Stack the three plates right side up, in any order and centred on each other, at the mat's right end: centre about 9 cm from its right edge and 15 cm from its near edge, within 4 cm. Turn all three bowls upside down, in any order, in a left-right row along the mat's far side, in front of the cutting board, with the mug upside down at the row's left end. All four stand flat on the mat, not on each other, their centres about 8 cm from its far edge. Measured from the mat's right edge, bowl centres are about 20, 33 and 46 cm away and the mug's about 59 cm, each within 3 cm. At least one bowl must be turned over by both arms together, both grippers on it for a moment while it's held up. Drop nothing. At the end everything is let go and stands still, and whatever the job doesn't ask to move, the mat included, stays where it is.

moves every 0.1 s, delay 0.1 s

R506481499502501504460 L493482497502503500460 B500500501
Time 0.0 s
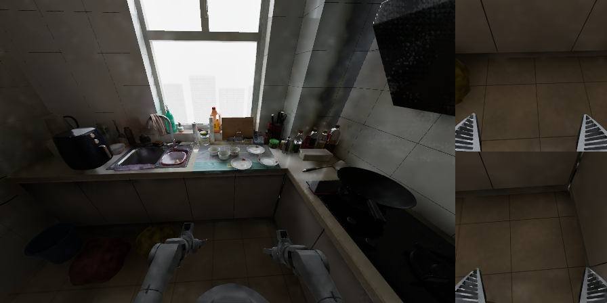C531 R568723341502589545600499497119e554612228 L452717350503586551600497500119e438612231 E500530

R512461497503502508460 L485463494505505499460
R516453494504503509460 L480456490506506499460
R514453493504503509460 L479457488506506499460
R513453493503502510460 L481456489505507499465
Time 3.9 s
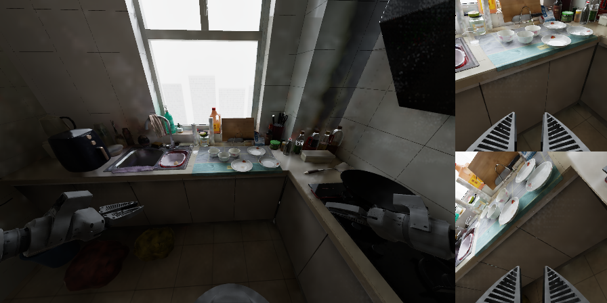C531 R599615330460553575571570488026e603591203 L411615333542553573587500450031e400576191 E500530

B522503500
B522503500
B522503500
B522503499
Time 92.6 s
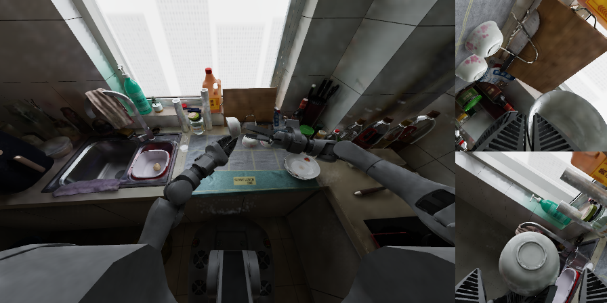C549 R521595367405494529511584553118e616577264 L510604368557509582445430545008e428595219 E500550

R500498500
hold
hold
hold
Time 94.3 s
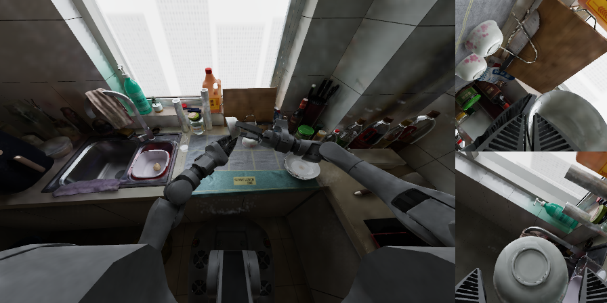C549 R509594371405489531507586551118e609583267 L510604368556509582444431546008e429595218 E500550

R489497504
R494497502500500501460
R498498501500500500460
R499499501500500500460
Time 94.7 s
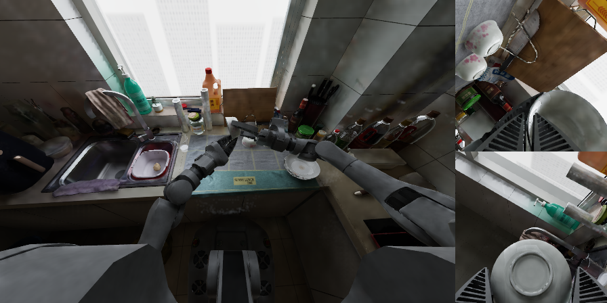C549 R506593372405489530506586551099e607584269 L510604368556509582444431546008e429595218 E500550

R500500501500500500460
R500500501500500500460
R500500501500500500460
hold
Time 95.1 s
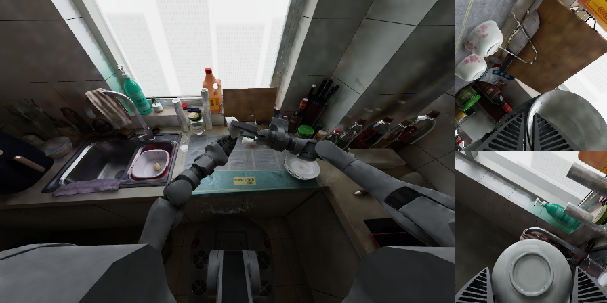C549 R505593372405489530506586551097e607583269 L510604368556509582444431546008e429595218 E500550

hold
L501500499500500500527
L501500499500500500527
L500500500500500500522
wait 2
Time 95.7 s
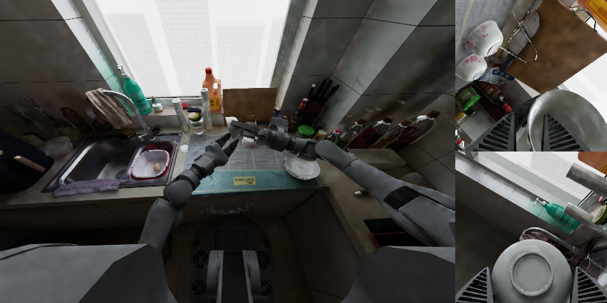C549 R505593373405489530506586551097e607583269 L510604368556509582444431546032e429595218 E500550

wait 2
R505498501 L497499495
R511497502 L494499490
R514497503 L491499487
R514496504 L491499487
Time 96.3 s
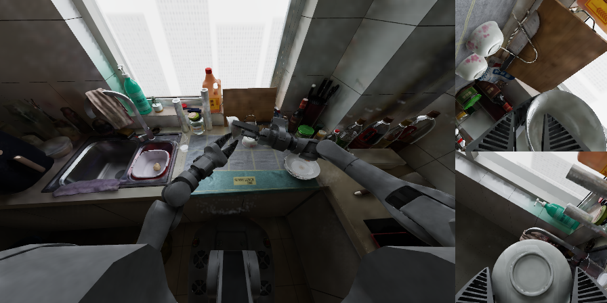C549 R507593373405489530506586551097e608583269 L508604366556509582444431546033e428594216 E500550

R513496503 L492499488
R510497502 L495500491
R503481512503500492490 L487483498503503507500
R498464522505500484490 L478465505506507515500
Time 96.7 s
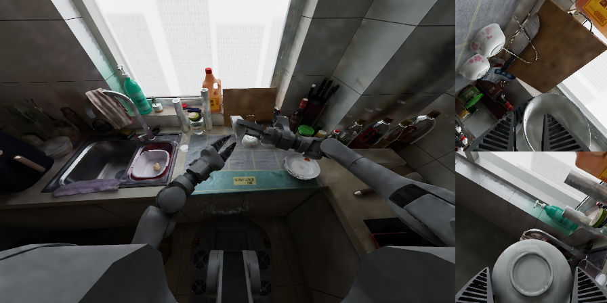C549 R511592374405491530508586551097e609581270 L505603362557509582446430546033e426591212 E500550

R498466516504499489490 L485472505505505511500
R499485504502499497490 L497488502502502503500
hold
hold
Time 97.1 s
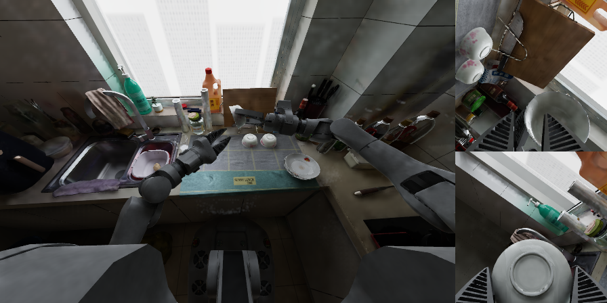C549 R511583380405501530518582555097e612576275 L501595363560512579456422545033e420590215 E500550

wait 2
L499500501501500502500e498500501
L498501502503501506500e494498504
L497503503507502513500e487496508
L496505505512504519500e480494513
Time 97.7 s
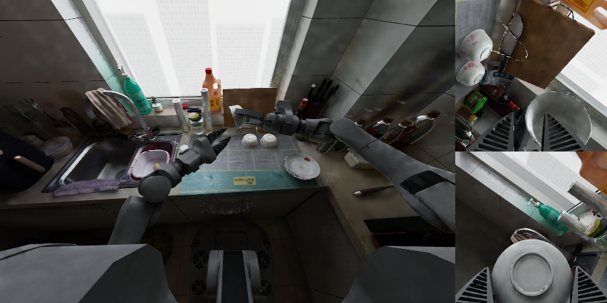C549 R511583380405501530518582555097e612576275 L500595363560513579461419543033e418589216 E500550

L496508505515507524500e474491518
L496512505517509529500e469487522
L496514504519511533500e466483525
L493518504520513536500e465479527
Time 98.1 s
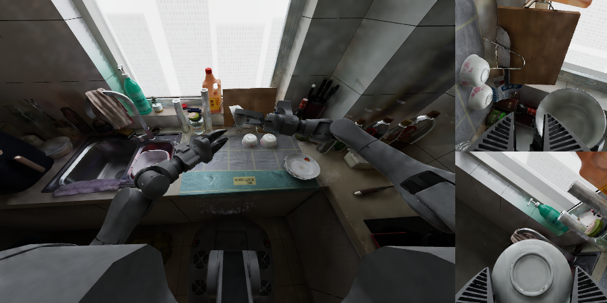C549 R511583379405501530518582555097e612576275 L499599365562518576495404526033e408585223 E500550

L489524504520514538500e464474529
L483530505519516540500e465470531
L474535506518517542500e467466531
L462537509516517543500e470462530
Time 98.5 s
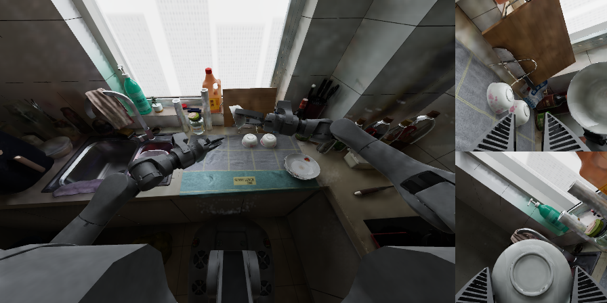C549 R511583379405501530518582555097e612576275 L493609367564531570548412495033e395575234 E500550

L451538511514516543500e473460529
L440535515512515542500e477458527
L431529518509513541500e481458525
L425520521508510539500e485460522
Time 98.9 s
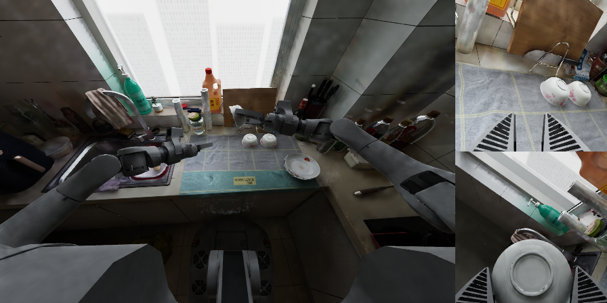C549 R511583379405501530518582555097e612576275 L473624372554554565584456468033e385560245 E500550

L425511522507508535500e489463518
L429504520505506530500e492467514
L437498518503504524500e494472511
L451496514502502518500e497479508
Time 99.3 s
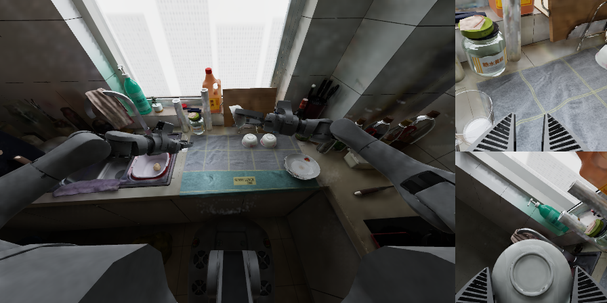C549 R511583379405501530518582555097e612576275 L446628380533568566590499456033e381547252 E500550

L469496509501501511500e498487505
L486498504501500505500e499494502
L494499501
L497500500
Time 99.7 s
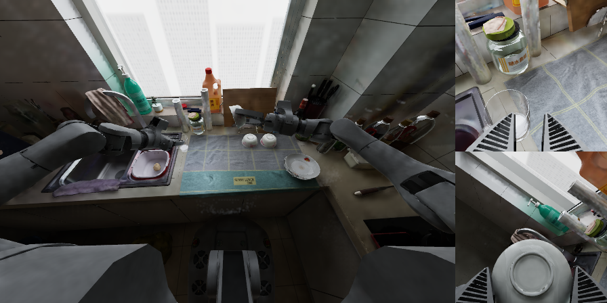C549 R511583379405501530518582555097e612576275 L436627383525570567589511455033e380542254 E500550

hold
hold
hold
hold
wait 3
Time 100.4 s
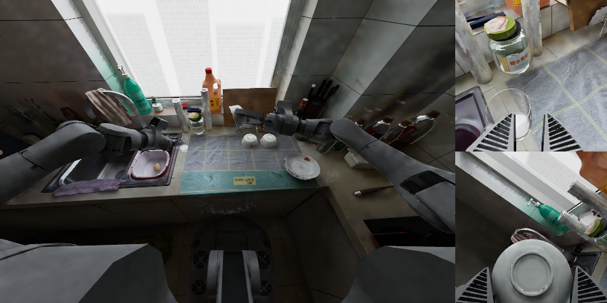C549 R511583379405501530518582555097e612576276 L435627383524570567589512456033e380542253 E500550

R494511502499499497490e497501505
R480540508499498488490e488502516
R465575515499497476490e476503530
R457596521502496467490e466500543
R462602527507494459490e458493552
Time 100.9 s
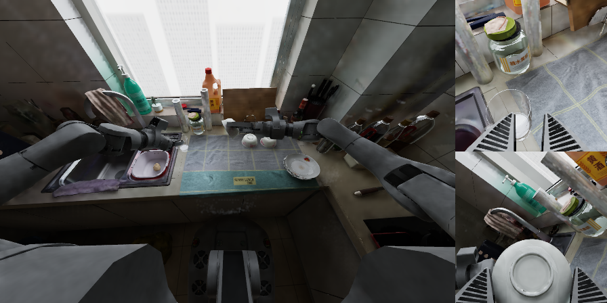C549 R502608382407524527535577553097e606576283 L435627383524570567589512456033e380542253 E500550

R479592539513492453490e454483557
R501568555519492452490e453474555
R519537567523494455490e458470547
R525508567522496464490e467472536
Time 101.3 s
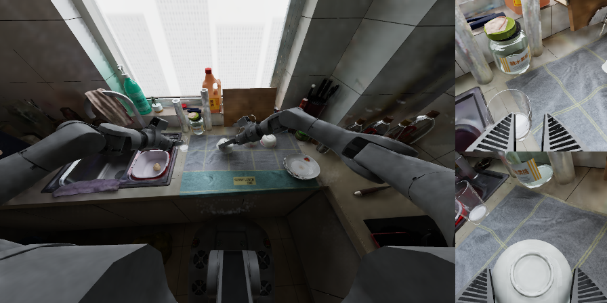C549 R498647395437573527567532568097e590572301 L435627383524570567589512456033e380542253 E500550

R519492549516497477490e478479523
R509489526508499490490e490489511
R503494510503500497490
R504499504
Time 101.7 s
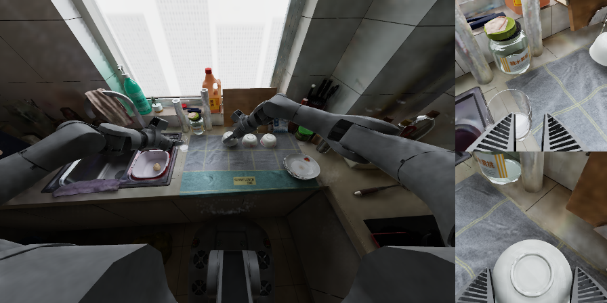C549 R503648410457582539569501573097e583565310 L435627383524570567589512456033e380542253 E500550

R504499503
R504499503
R503499503
R503499503
R502499502
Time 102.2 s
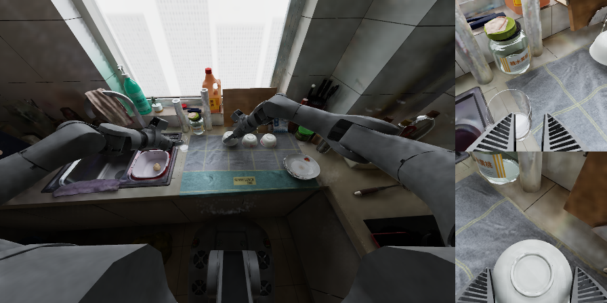C549 R504648411458582539569501573097e583565310 L435627383524570567589512456033e380542253 E500550

hold
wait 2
R500502501 L501505504
R500503500 L502509508
R499504500 L502508512
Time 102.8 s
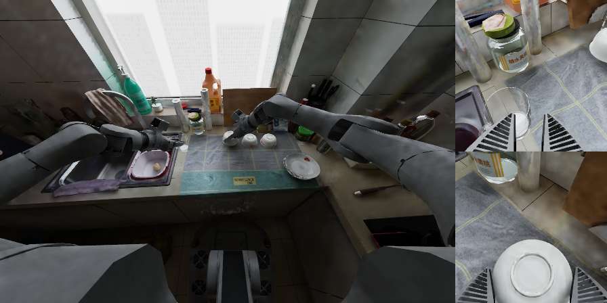C549 R505648411458582540569500573097e582565310 L436629383524571566589512455033e380543254 E500550

R498504500 L502505514e505520508
R498504499 L502504512e505520505
R498505499 L505508509
R498506499 L504510509
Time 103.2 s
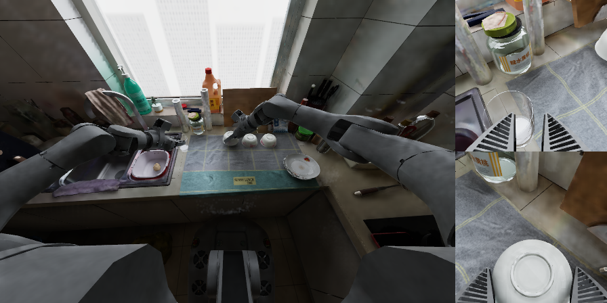C549 R505648412459582540569499572097e582565310 L436632387524570567589512456033e381548257 E500550

R498506498 L503509511
R498506498 L504508512
R498506498 L504505511
R498507498 L504506510
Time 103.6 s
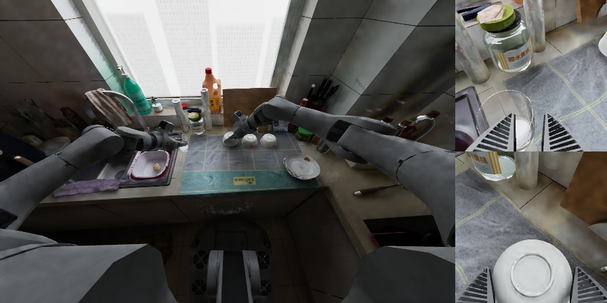C549 R505650412459582540569499572097e582566309 L437636391524571567589512456033e383552261 E500550

R498509498 L504508511
R498510498 L504507509
R498509498 L504504509
R498508498 L504505507
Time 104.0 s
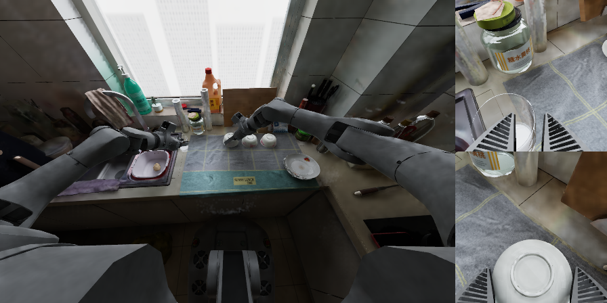C549 R505653412459582540569499572097e581566309 L437640394524570567589512456033e384554263 E500550

R498506498499500501517 L503503505500501500467
R497503498499500501517 L502500502500501500467
R498502499499500500516 L502499501500500499485
R498502499 L501501500500500499491
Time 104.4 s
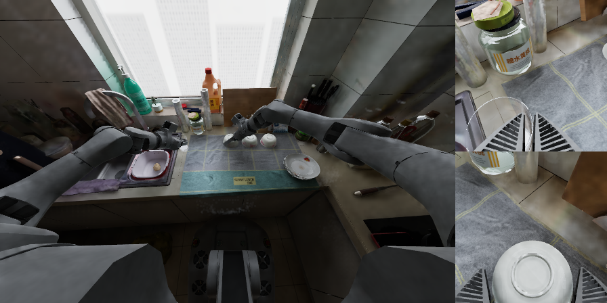C549 R505654412458582540569500572109e580567309 L438640395524570567589513455010e385555265 E500550

R499501498 L501501500500500500491
R499501498 L502500500500500500491
hold
R504478495 L501485500
R509455491 L501470500
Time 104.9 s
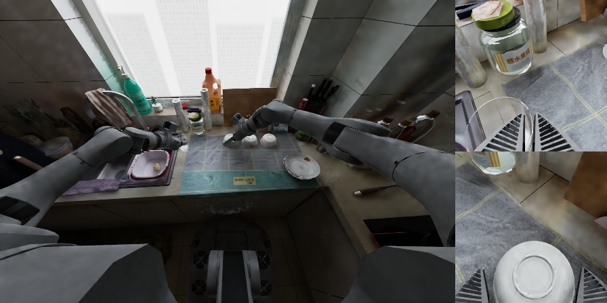C549 R505653411459582539569500573111e581566309 L438640395524570567589512455010e385555265 E500550

R507455493501500503508 L504469499499499496491
R503470493501500505508 L508480495497499492491
R500480490500501509506 L510487493495497487491
R498484486500502512500 L510489492493496483491
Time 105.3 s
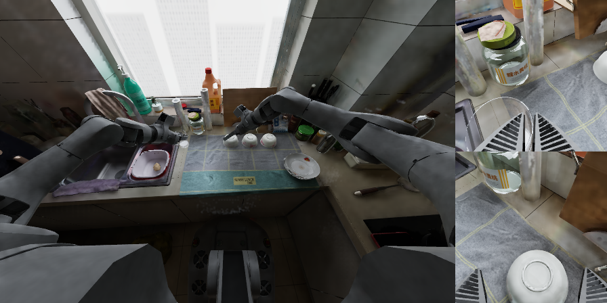C549 R506638408454579540569503573117e589564308 L440630395529570566590504456010e384553264 E500550

R498486485500502514500 L511490492493496481491
R498488483499502514500 L511489492493496481491
R498488482499502514500 L511490491493496481491
R497488482499501513500 L512489491493496480491
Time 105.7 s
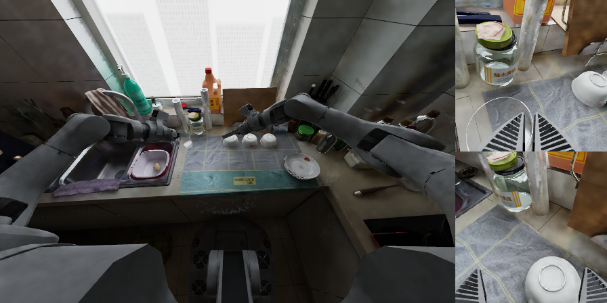C549 R504631403441569542569516571118e599567300 L444625392542567561590477462010e384554262 E500550

R497489481500501513500 L512490492493496480491
R496487482500502514500 L512490492493496480491
R496489480499502514500 L512488492493496480491
R496489480499501514500 L512488492493496480491
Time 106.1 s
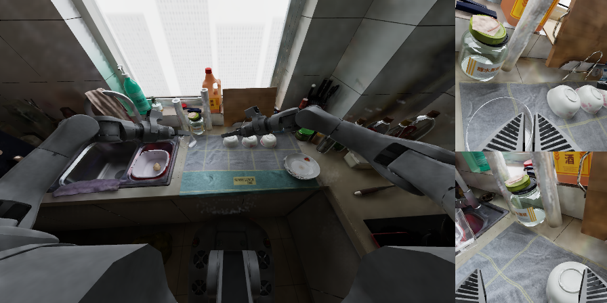C549 R502625397430557543566528570118e607570291 L449620389556559558582451471010e385557260 E500550

R496489480499501513500 L513488492493496481491
R497489481500502513500 L513487492493496481491
R496488481500502514500 L512487492493496480491
R496489480499501514500 L511488492493496480491
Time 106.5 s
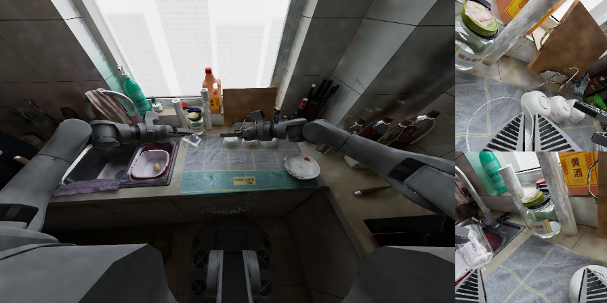C549 R501619390422543545561539569118e612573281 L454615386567548556567428481010e386561259 E500550

R496489481499501514500 L512488492493496480491e501504495
R497488482499502514500 L512488492493496480491e501503495
R496488481499502514500 L509489492493496481491
R496488481500502514500 L510488493493496481491
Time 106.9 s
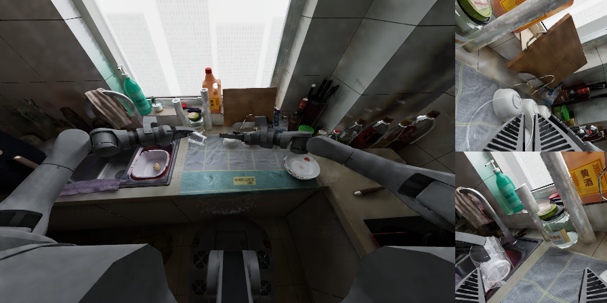C549 R499614383415528546553550568118e614575272 L458610383576533556546411491010e387564257 E500550

R496488481500502514500 L511488493493496481491
R497488481499502514500 L511487492493496480491
R497488482499502514500 L511487492493496480491
R496488482500502513500 L511488492493496480491e504508489
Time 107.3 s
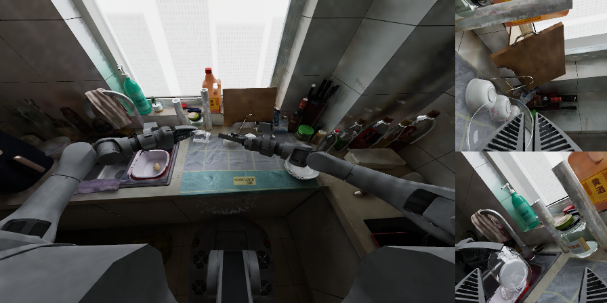C549 R497609376413511548544559568118e615578264 L463604380579518558521402502010e389568254 E500550

R496487482500501514500 L510488493493495480491e504508488
R496486482499501514500 L510489492493495481491
R497488484499502514500 L511488492493496481491
R497488483500502514500 L512488491493497480491
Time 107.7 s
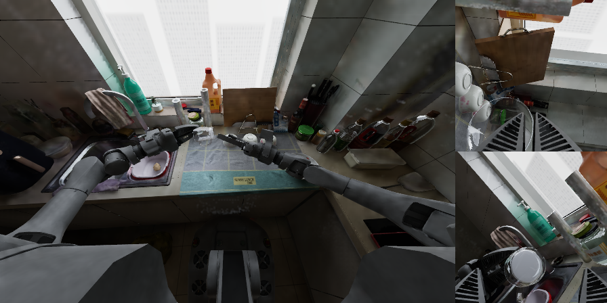C549 R495603368413495548534566568118e614582258 L467599378578503562494401512010e391572249 E500550

R498493490499502509500 L507493495495498488491
R500500497499501503500 L503498497498499495491
L500498499
L500497500
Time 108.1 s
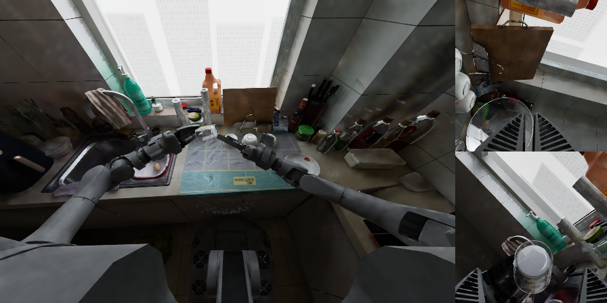C549 R494601365414487549528569567118e612584254 L469598376577496564481403517010e393575247 E500550

L500497500
L500497500
L500497500
L500498500
hold
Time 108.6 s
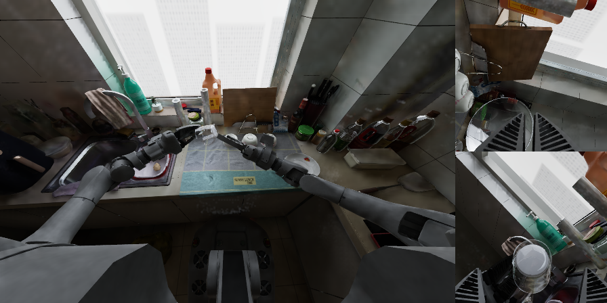C549 R495601365414487550528569567118e611584254 L469597376577496564480403517010e393575246 E500550

hold
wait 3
R495499503500500500487
R490498506499500501487
R487497508500499500493
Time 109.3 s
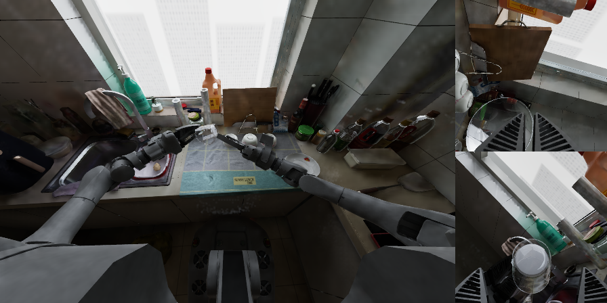C549 R494601366414486550528569567108e611585254 L469597376577495564480404517010e393575246 E500550

R486497508
R486496509
R486497508500499500500
R486497508
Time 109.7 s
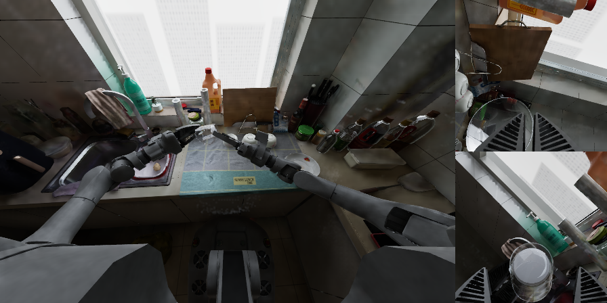C549 R489600369414486549527570566104e607587258 L469597376577495564480404517010e393575246 E500550

R487497507
R487497507
R487498507
R486498508
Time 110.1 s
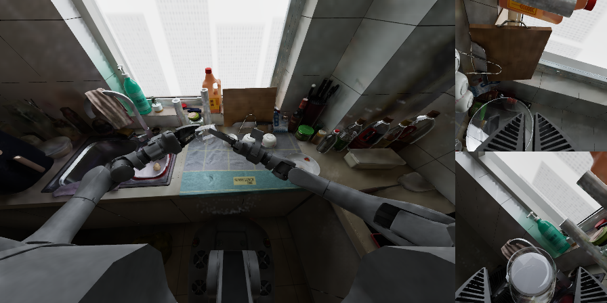C549 R484599372414486549526570566104e604589261 L469597376577495564480404517010e393575246 E500550

R489498506
R494498503500499499460
R498500501500499499460
R499500501501500499460
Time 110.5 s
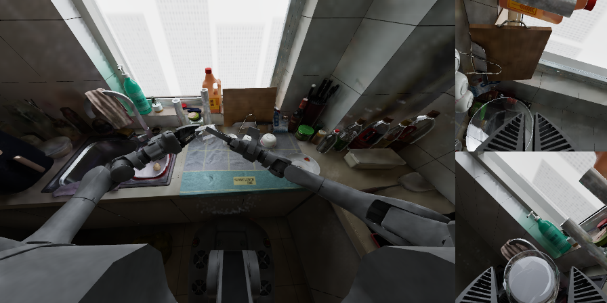C549 R481598373414486549526570566077e602590263 L469597376577495564480404517010e393575246 E500550

R500500501501500499460
R500500501501500499460
R500500501500500499460
hold
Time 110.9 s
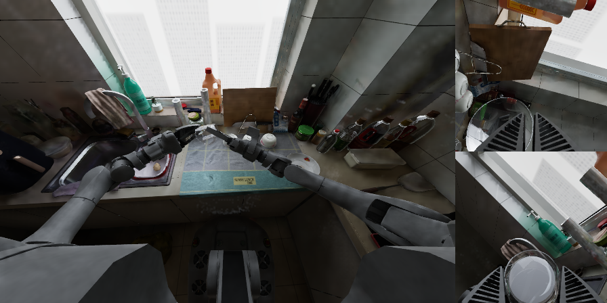C549 R480598374414486548526570566066e602590263 L469597376576495564480404517010e393575246 E500550

hold
L501500500500500501525
L501500500500500501525
L501500499500500500521
R500498499 L499502500
R500497499 L499502500
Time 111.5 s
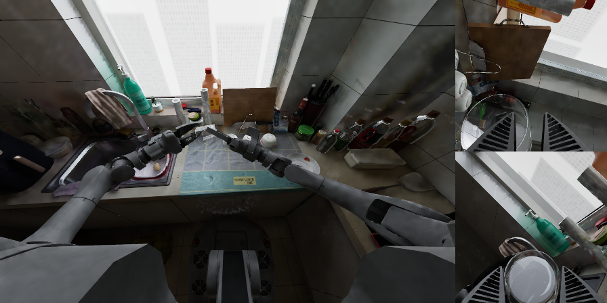C549 R481599374414487549527570566066e602589263 L469596376577495564479404517032e393575246 E500550

R499497499
R499498499
R505497500 L495501496
R511496500 L490501492
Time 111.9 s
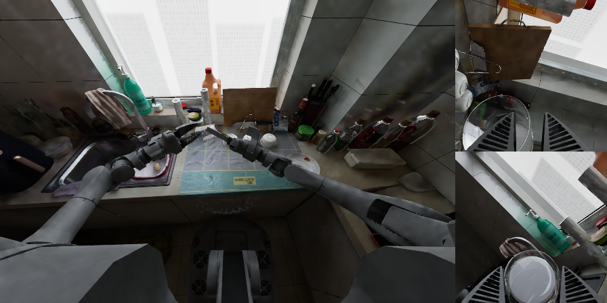C549 R481599374414487549527570566066e602589263 L469597376576495564479404517033e393575246 E500550

R514495499 L489501490
R514496499 L489502490
R514497498 L488501490
R506485504500500493490 L485487491
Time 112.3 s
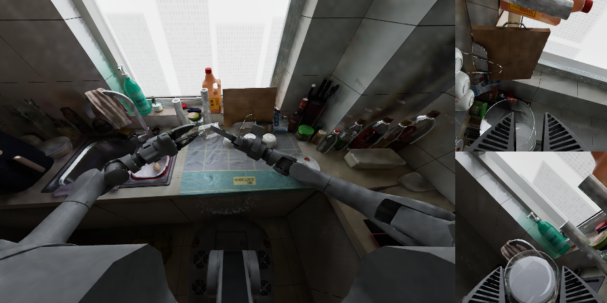C549 R486596374413487548527569567066e606586263 L465597373576495564479404517033e392573243 E500550

R498473510500500484490 L483474492
R493464519501499480490 L482470491
R491467522501498480490 L480474491
R488470527501498480490 L476477490
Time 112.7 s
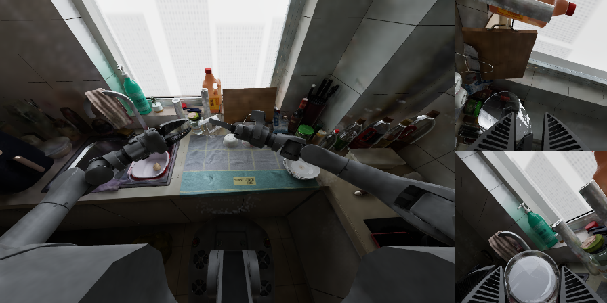C549 R485588379413506548541563566066e612579270 L457586370576494565479404516033e388567240 E500550

R487469530501499480490 L474478488
R490476519501499489490 L484489492
R494485506501499497490 L496500496e495489500
L500502498e497494502
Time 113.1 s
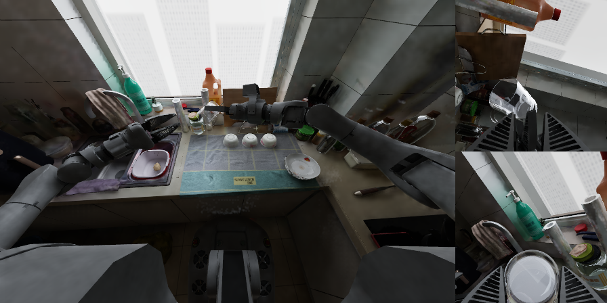C549 R481580387415524547552552568066e610571286 L449579367576494565479404516033e384560238 E500550

L500503499
L500502500
hold
hold
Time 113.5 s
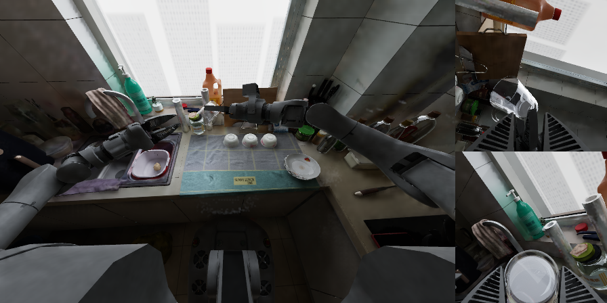C549 R481580387415524547552552567066e610571286 L449579367576495564479404517033e384558238 E500550

hold
hold
R499504503500500499490e497501502
R496514513501500496490e488504509
R492529526502500491490e476507518
